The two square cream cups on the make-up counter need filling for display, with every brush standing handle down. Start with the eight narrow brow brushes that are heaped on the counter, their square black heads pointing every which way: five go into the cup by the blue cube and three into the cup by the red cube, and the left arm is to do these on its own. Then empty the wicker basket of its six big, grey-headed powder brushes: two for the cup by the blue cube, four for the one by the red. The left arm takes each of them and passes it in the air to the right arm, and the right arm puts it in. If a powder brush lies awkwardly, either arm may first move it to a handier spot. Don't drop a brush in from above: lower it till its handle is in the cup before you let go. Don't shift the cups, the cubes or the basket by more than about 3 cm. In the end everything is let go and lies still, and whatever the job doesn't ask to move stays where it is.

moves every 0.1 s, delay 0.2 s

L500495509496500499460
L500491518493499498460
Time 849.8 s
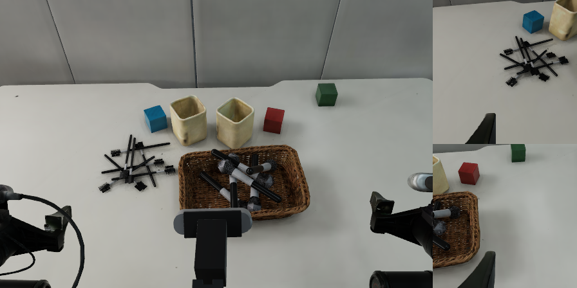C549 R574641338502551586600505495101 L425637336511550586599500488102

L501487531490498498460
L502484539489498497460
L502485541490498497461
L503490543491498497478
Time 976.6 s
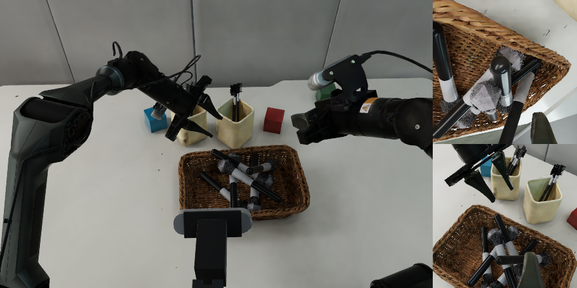C549 R536628375453560565581500559050 L496671412570571493557452567040

L515494483516521510500
L515494483516521510500
L515494483516521510500
L515494483516521510500
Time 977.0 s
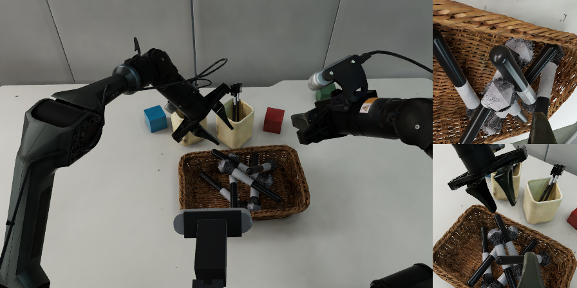C549 R536628375453560565581500559050 L502672406560580490574450545040

L514494484516520510500
L514493485516520510500
L514493485516520510500
L514493485516520510500
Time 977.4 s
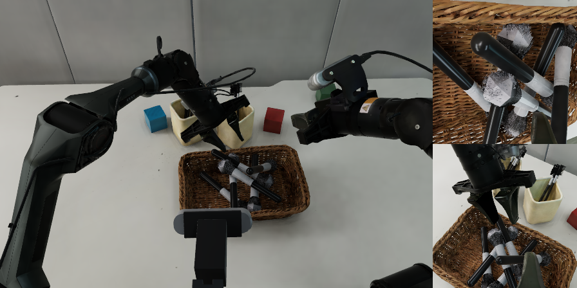C549 R536628375453560565581500559050 L507672400548587490587454520040

L514494486515519509500
L510493491511514507500
L508493494510512506500
L506494495509511505500
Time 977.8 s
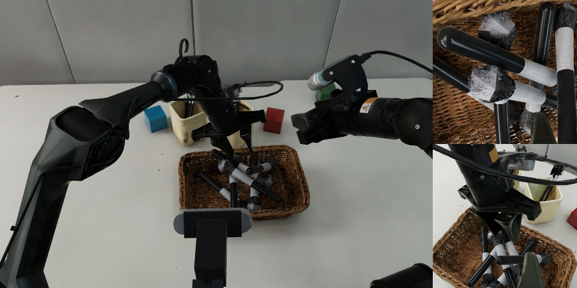C549 R536628375453560565581500559050 L512672394537593493593462495040

L506497495509510505500
L507497494508510505500
L507496495508509504500
L506496496507509504500
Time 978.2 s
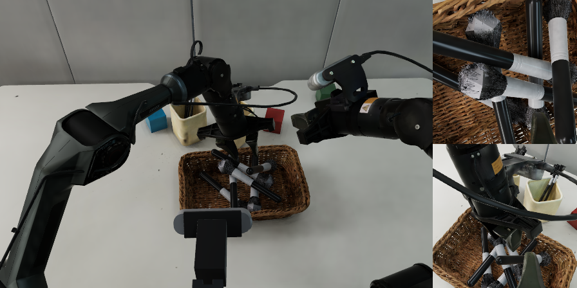C549 R536628375453560565581500559050 L515672392531595496593468482040

L506497496507509504500
L505496498506506503500
L503497499504504502500
L501498501503502502500
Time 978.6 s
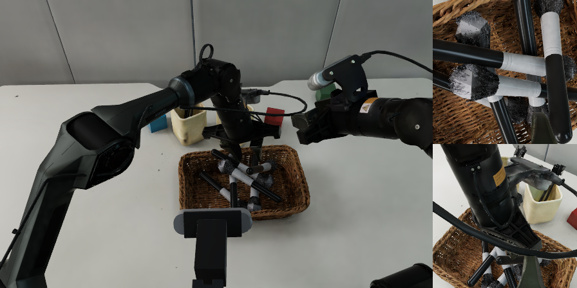C549 R536628375453560565581500559050 L517671390528596499592473472040

L500498502
L501497502
L501497501
L501498501
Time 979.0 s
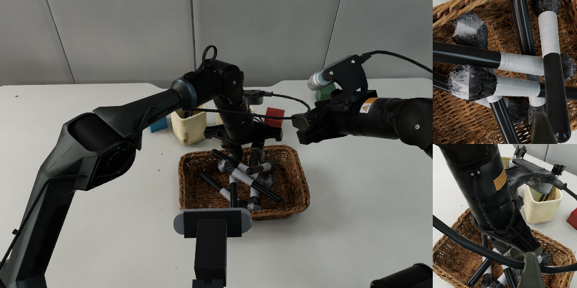C549 R536628375453560565581500559050 L517671389527596501592475470040

hold
hold
hold
hold
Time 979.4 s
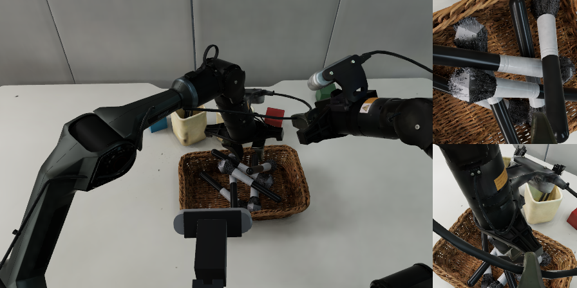C549 R536628375453560565581500559050 L517671390526597502592476468040

hold
L502508500
L504515500501500499500
L507524500
L509530501
L510530501
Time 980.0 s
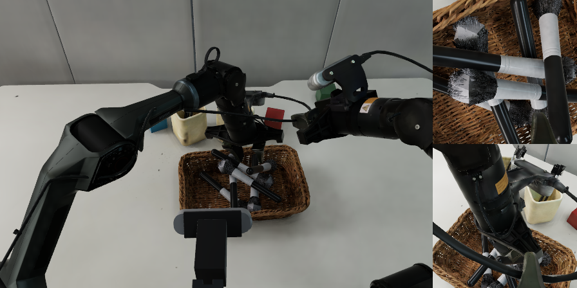C549 R536628375453560565581500559050 L517673389526597502592476469040

L509528502
L508522501
L506518501
L504511501
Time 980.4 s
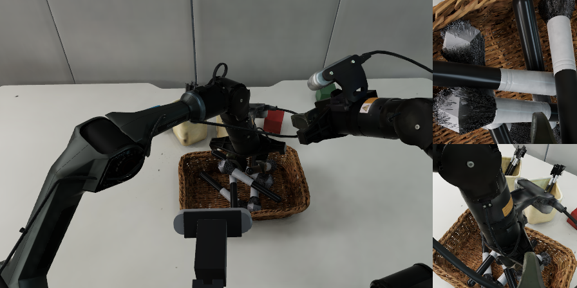C549 R536628375453560565581501559050 L520682390526597502592477469040

L503506500
L502503500
L502502500
L502502500
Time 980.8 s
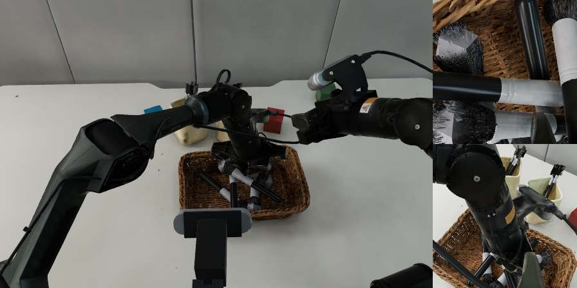C549 R536628375453560565581501559050 L521685390525597503592477468040

L502502500
L501502499501500499460
L500502499500500499460
L501500499500500499475
L499498500500500499484
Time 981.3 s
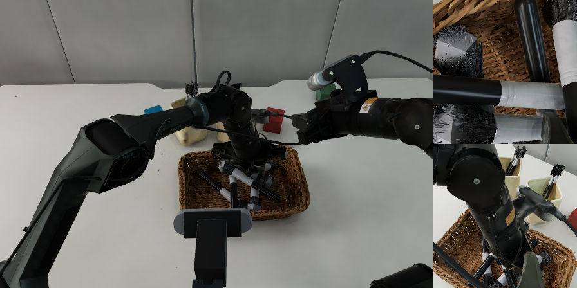C549 R536628375453560565581501559050 L521686390526596503592476468022

L499498501500500500484
L499498501500500500484
L499494499
L499489497
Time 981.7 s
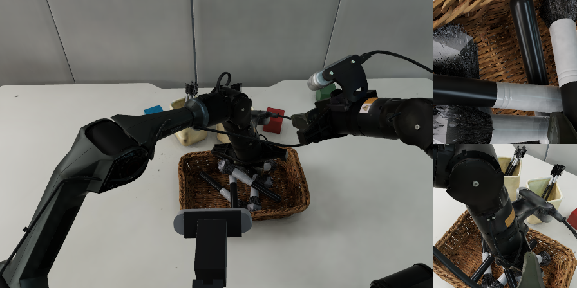C549 R536628375453560565581501559050 L521686390527596503591476468017

L499480496501499499490
L500471495502499497490
L500459495504500495490
L501452495505500494490
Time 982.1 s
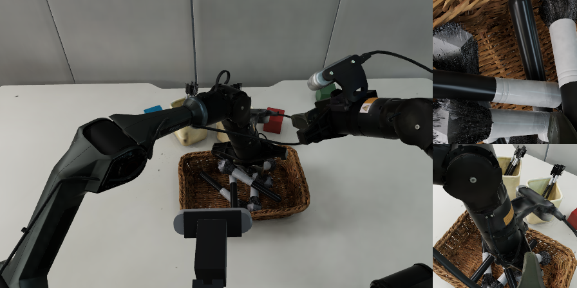C549 R536628375453560565581501559050 L521684389527596504591475468017

L501452496505500494490
L501455495505500494490
L500471495502499496490
L500484496
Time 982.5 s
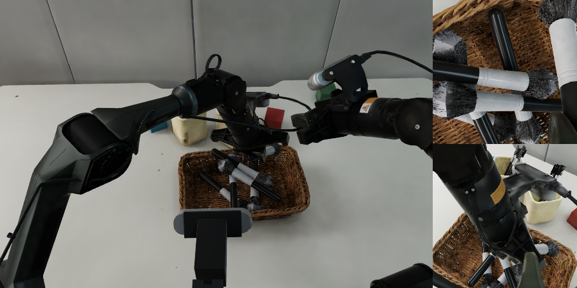C549 R536628375453560565581501559050 L521670389533594509590472466017

L500494497
L500497497
L500497497
L500497497
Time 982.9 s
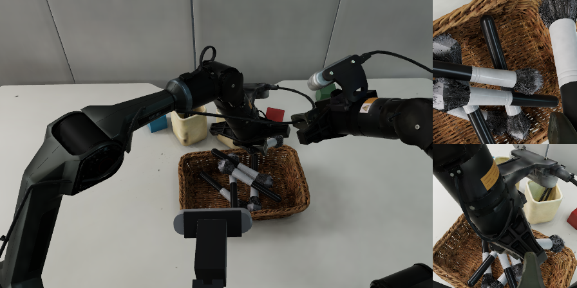C549 R536628375453560565581501559050 L521665388536593511589470465017

L501497498
L501497498
L501498499
L501498500
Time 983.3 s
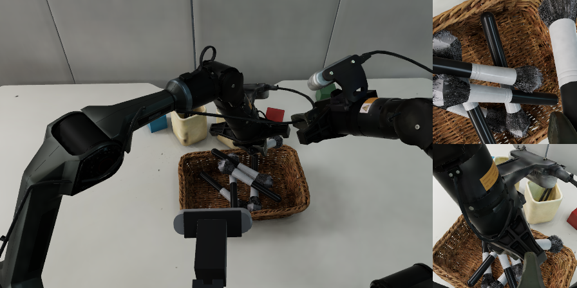C549 R536628375453560565581501559050 L521665388535593510589470466017

L501498501
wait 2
L496497503504499498490
L492495504507498496490
L486492508513497493490
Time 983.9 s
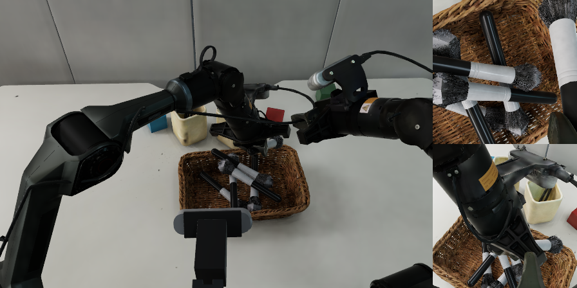C549 R536628375453560565581501559050 L521664387536593510589470466017

L482490513518496490490
L478488516522496489490
L476486519524496488490
L475485520525496488490
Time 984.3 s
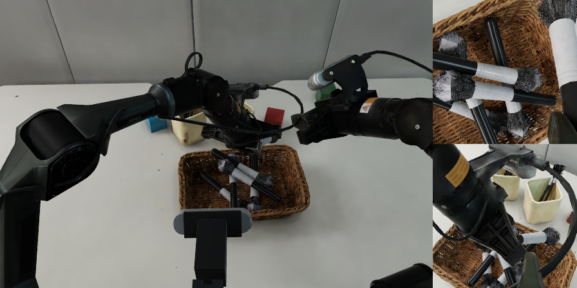C549 R536628375453560565581501559050 L517661387542588521588466466017

L474484520526496488490
R493500505498501502500 L474484519527496488490
R487500510496502505500 L474484518527496489490
R477499517493504510500 L474483518527496489490
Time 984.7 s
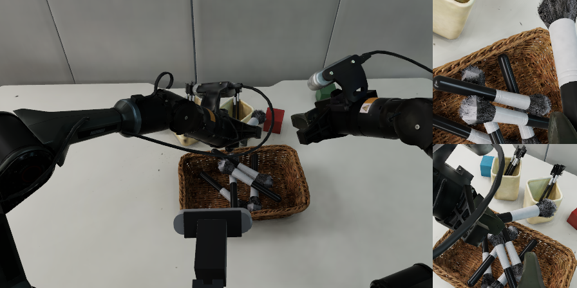C549 R536628375453559565581501558050 L509657390552574543585463462017

R470498523491505513500 L474482517527496490490
R465497527490506515500 L475481516526497490490
R463498528489506516500 L476481514525497491490
R470495521492505513500 L481484511520498493490
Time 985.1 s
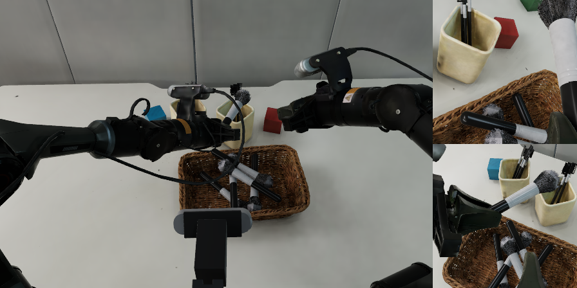C549 R529629380450562561583513555050 L501652394556553563583464457017

R469495521492505514500 L481485510519497493490
R467495522491505515500 L479484510521497493490
R471496519492505513500 L482486509518498495490
R470496520492505513500 L481486508519497495490
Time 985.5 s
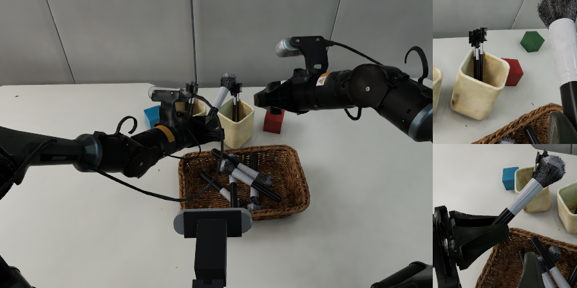C549 R519629388445562556583531547050 L494648397558534574581465453017

R467496522491505514500 L481487508519497495490
R471495519492504512500 L483491507516497496490
R470496520492504513500 L485495506514498497490
R467496522491505514500 L487497504512498498490
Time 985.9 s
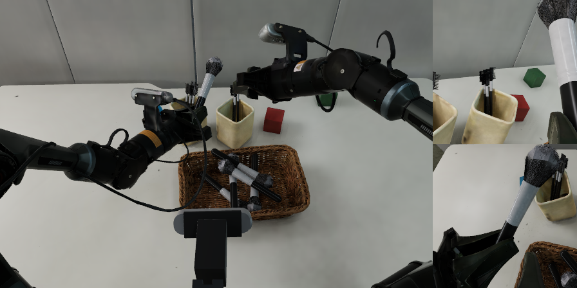C549 R509629394440560553580546538050 L488643399556515581581468450017

R470496519492505513500 L490499503510499499490
R468500520493504511500 L494500502506499500490
R469502520494503510500 L497502501504500501490
R473503517496503508500 L498504501
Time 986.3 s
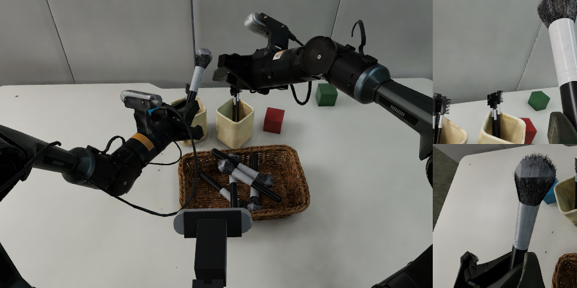C549 R499630401435558550575560529050 L485640400555504584581471449017

R478505513498502505500 L498505501
R481505511500501503500 L498506501
R483505510 L498506500
R485503508 L499505500
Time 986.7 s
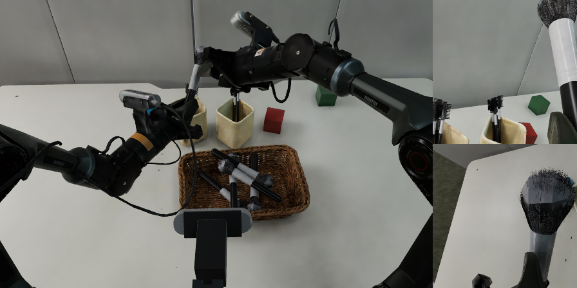C549 R492633407433556548572566523050 L484640401555502584581471448017

R488501506 L499502500
R490499504
R491499504
R491500504
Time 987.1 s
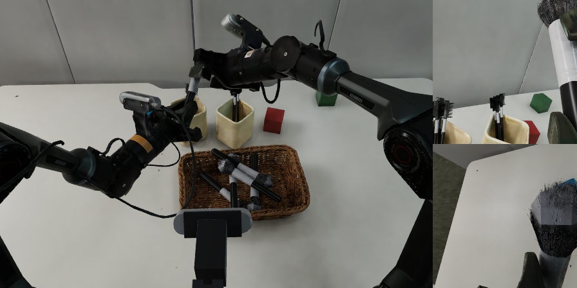C549 R488636409433556548571566523050 L484641401555502584581473448017

R490500504
R490500504
R492498502
R494496500
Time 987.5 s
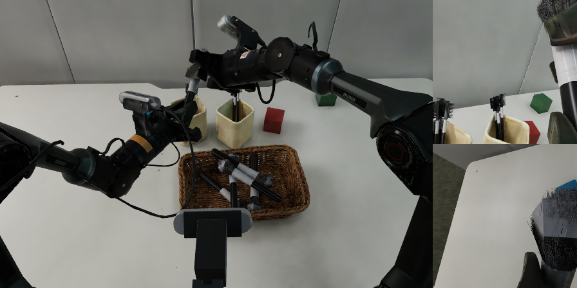C549 R486637411433556548571566523050 L484641401555502584581473448017

R496495500
R496494499
R497495499
R497495499
R498495500
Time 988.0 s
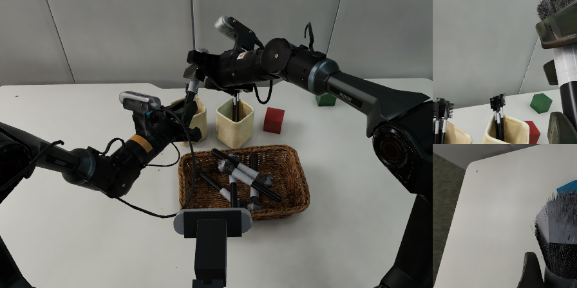C549 R485638411433556548571566523050 L484641401555502584581473448017

R499496500501500501460
R499497500500500501460
R499498499500500500464
R503500501500501499483 L500498501
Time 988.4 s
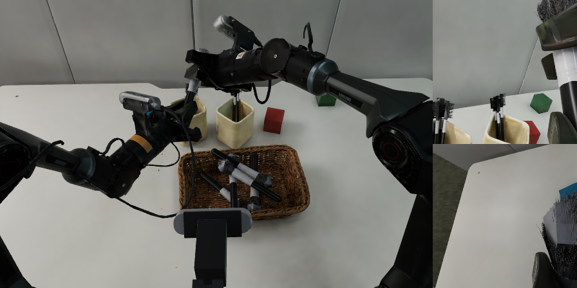C549 R484637411432555549571567524027 L484641401555502583581473447017

R503500501500501500484
R502500501500500500484 L500498500
R502500501
R502500501
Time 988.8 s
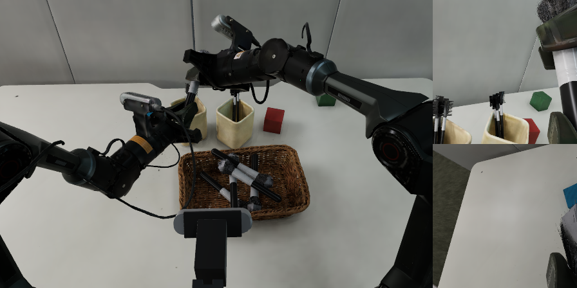C549 R483637411432555548570567524017 L484641400555503583581473447017

R502500501
R502500501
R502500501
R502500501
R502500500
R502501501
R502501500
R502501501
hold
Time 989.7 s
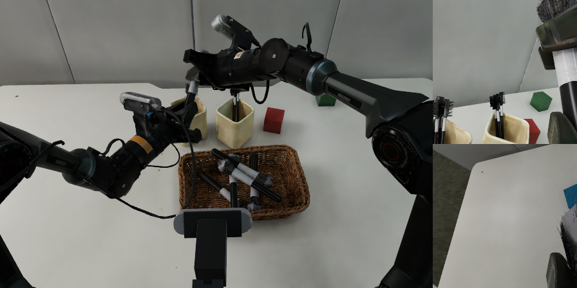C549 R483636411431554548570567524017 L484641400555502583581474447017

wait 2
L500499500500500500524
L500499500500500500524
L499500499500500500519
R495500495
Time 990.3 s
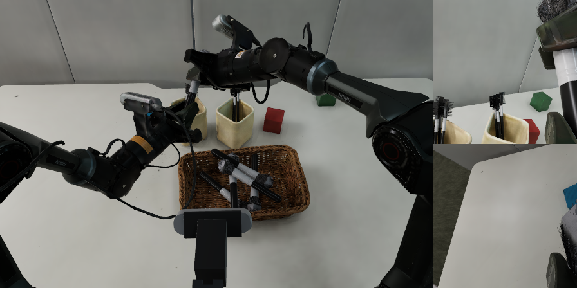C549 R484637412432555549570567524017 L484641400555502584581473448029

R493500494 L494501489
R494499495 L488502480
R494499496 L482505470495501499500
R496499497 L480508464491502498500
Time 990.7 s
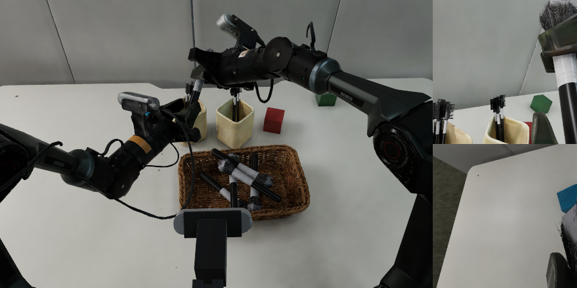C549 R485637412432555549571567523017 L483640399555501584581473448040

R496500505504498499490 L488511472484503496500
R495501513507497497490 L497515482477503494500
R491502524513493495490 L505519489473503494500
R488504534516491494490 L508520491472503495500
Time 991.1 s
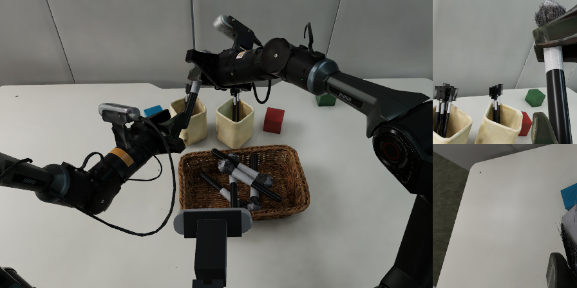C549 R484637412432555549571566525017 L477639391555505584579465450040

R486506540519489493490 L510518493473502496500
R487506544521489493490 L510516493473501496500
R488506545522488493490 L510516492473500497500
R488505545522488493490 L510516491473499497500
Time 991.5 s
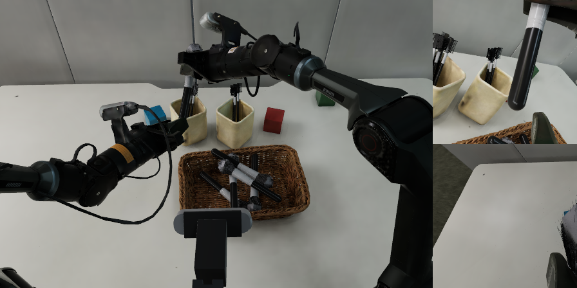C549 R479639420429551549571556544017 L478643389556523579575446463040

R488505544521488493490 L510517491473498499500
R487506541520488493490 L510516491473497500500
R489509533516489493490 L508516491474495501500
R492512526513491494490 L507516491474494501500
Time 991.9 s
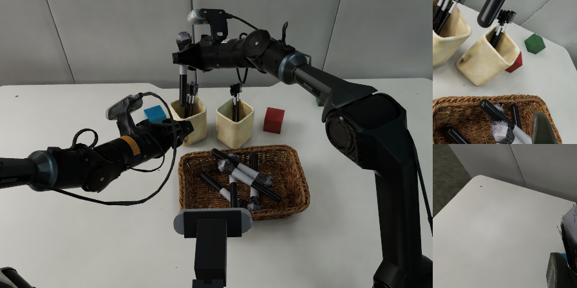C549 R474641435426544551567537565017 L480647388556542572572433483040

R496516515507494496490 L506516491475492503500
R500518509504496498490 L506517491474491504500
R501519505 L505520491473490505500
R502519504 L505522491474489506500
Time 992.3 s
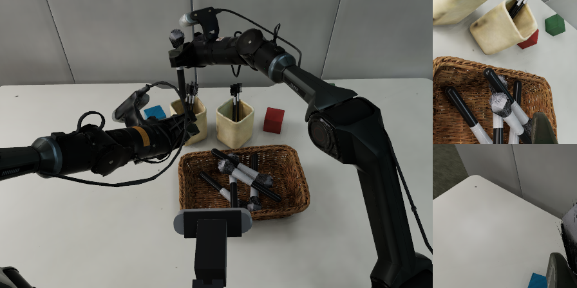C549 R471645443424542550562523575017 L483649387551558564571430506040

R503526504 L504522491475488507500
R504532504 L504521491476486508500
R505538505 L502520491477485510500
R505541505 L501519491478485512500
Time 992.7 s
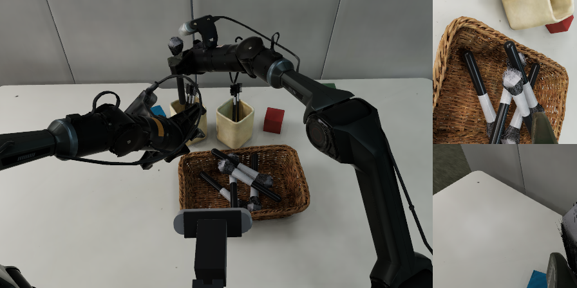C549 R470650443423541549560522577017 L485653386542574552570437533040

R505542505 L500519491480484513500
R504540505 L499519492482484514500
R504528505 L497515493487488512500
R504525505 L496514494489489511500
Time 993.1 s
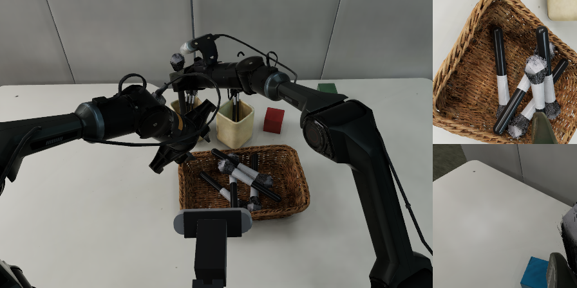C549 R471662442423541549560522577017 L487656384528587540566452557040

R504523504 L496512495491490511500
R505523504 L496512495491490511500
R504521503 L495511495493492510500
R505518503 L494510495495494509500
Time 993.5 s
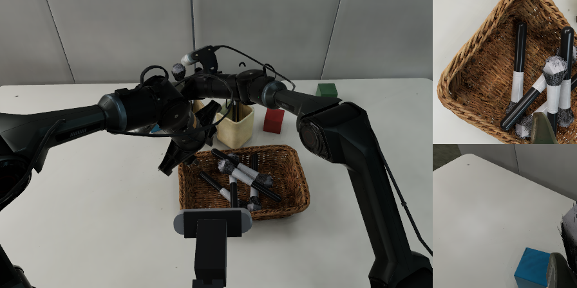C549 R471670443423541550561522576017 L488658383517593533561464570040

R505516503 L494509496496496508500
R505515503 L495508497496496508500
R504515503 L495508497497496508500
R504515503 L495508496497496508500
